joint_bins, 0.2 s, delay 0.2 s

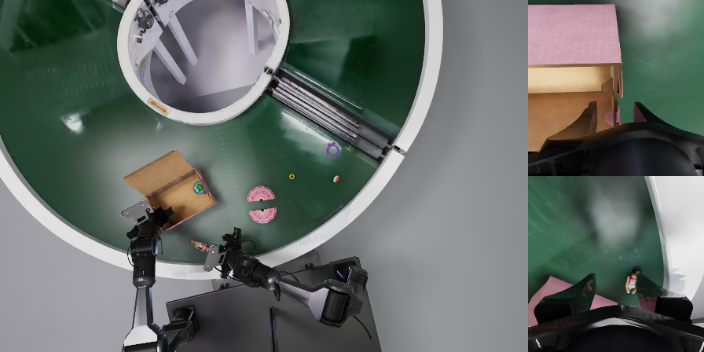R joints 62 110 -78 4 39 -2, 228 93 66, 21 35 -91, -85 52 0, 52. L joints -5 99 -67 10 42 -26, 397 282 90, 46 17 -87, -26 97 5, 36. Camera 380 -85 1189, 4 -2 -100, -26 -97 1

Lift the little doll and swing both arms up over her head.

133 132 124 120 126 143 135 128 128 128 128 128 128 108
